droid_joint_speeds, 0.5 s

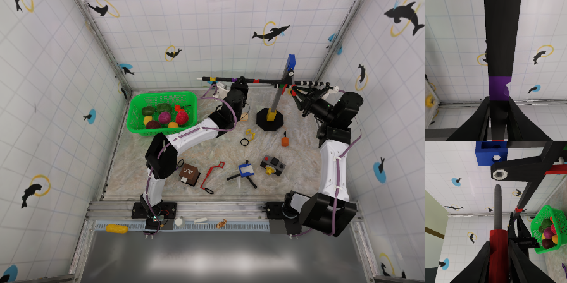R joints -19 65 61 4 -59 91, 346 -273 400, 77 63 0, -1 0 -100, 16. L joints -52 117 100 19 -37 -88, 458 -95 347, 97 -24 3, -4 0 100, 14. Camera -177 1 945, 50 4 -87, 1 -100 -4

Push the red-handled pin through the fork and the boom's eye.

[0.03, 0.10, 0.06, 0.03, 0.02, 0.00, 1.00, 0.03, 0.05, 0.11, -0.03, 0.01, 0.00, 1.00]
